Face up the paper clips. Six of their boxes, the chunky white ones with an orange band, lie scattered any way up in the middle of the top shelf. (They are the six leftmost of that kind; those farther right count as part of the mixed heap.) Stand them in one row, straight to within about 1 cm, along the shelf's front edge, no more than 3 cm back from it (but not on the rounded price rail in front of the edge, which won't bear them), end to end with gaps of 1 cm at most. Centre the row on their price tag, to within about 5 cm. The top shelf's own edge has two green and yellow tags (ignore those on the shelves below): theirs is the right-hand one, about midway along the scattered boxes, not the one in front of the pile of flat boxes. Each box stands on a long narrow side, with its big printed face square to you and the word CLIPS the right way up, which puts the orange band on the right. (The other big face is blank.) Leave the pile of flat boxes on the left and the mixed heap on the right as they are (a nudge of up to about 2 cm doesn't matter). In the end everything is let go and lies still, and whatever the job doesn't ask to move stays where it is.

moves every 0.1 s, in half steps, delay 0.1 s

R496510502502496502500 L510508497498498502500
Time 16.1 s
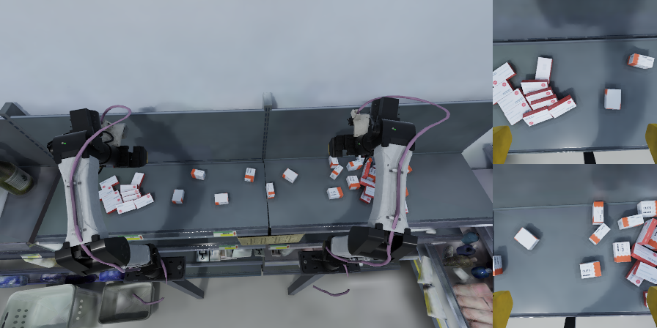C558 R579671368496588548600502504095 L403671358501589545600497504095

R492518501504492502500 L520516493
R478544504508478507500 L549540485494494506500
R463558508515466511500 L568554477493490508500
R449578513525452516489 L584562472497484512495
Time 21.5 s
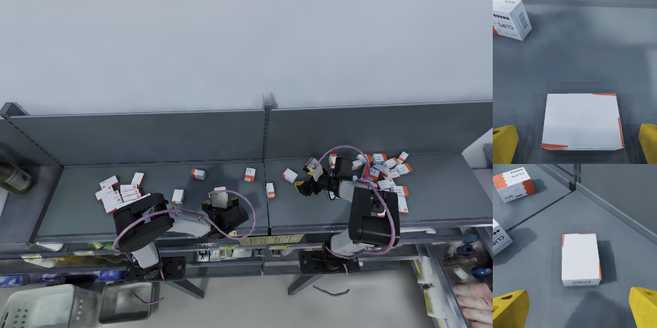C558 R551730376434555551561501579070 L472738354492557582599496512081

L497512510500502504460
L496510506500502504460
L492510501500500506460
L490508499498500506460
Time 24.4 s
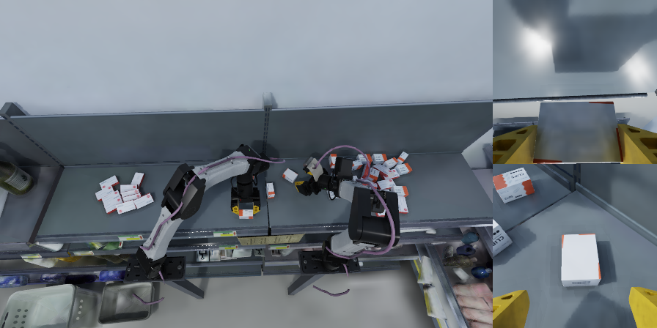C558 R551729376434555551561501579070 L497730337505586450600497505052

L488508477482496505490
L485506479483496507490
L485506481485498507490
L485502483485498507490
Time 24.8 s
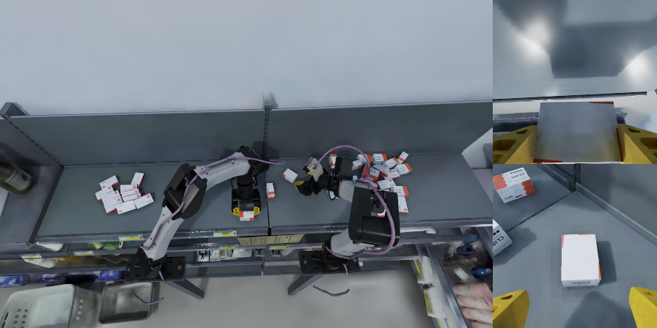C558 R551729376434555551561501579070 L498731336506585448600497506052

L485502483485498507490
L485500483485498507490
L483500483485498509490
L483500483487498509490
L483500483487498509490
L483500483487498509490
L485500483487498507490
L485500483487498507490
L485500483487498507490
L485500485487498507490
L485500485487498507490
L485498487489498507490
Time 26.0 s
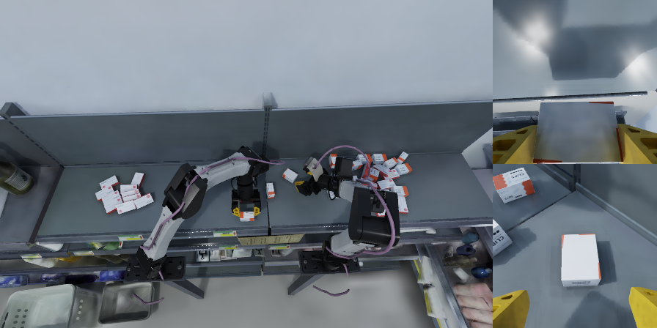C558 R551729376434555551561501579070 L497732336506584447600497506052

L487496487491498507490
L487496487491498507490
L487496487491498507490
L487496487492498505490
L489496489492498505490
L489496489492498505490
L491496491494498506490
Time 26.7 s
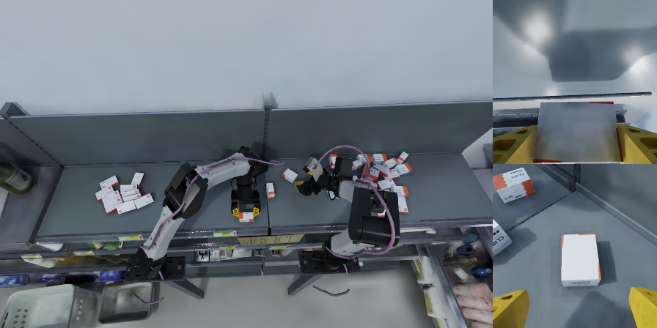C558 R551729376434555551561501579070 L497732335505584446600498506052

L489496491494498506490
L489496491494498506490
L489496491494498506490
L488504493494498506490
L488514493494498506490
L490520495494498506490
L494526498494500504490
L498524502
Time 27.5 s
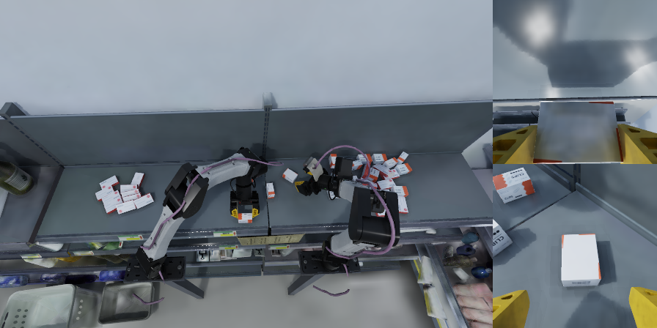C558 R551729376434555551561501579070 L496734335504583444600500507052

L500520502
L500510502
L500506500
hold
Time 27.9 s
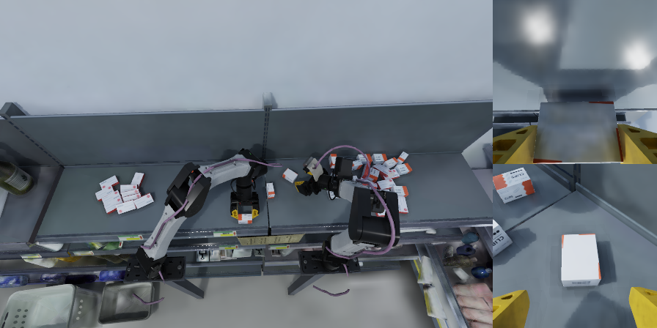C558 R551729376434555551561501579070 L496736335504583444600500506052

hold
hold
hold
hold
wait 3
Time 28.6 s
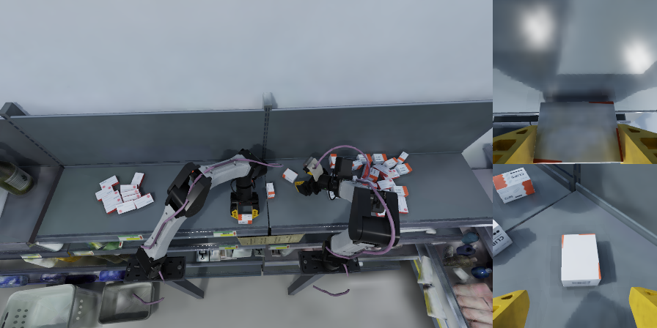C558 R551729376434555551561501579070 L496737335504582443600500507052

hold
R487518509 L498500500500500500525
R475538518498500498500 L498500500500500500525
R468548530 L500500500500500500523
R471546538502506496500
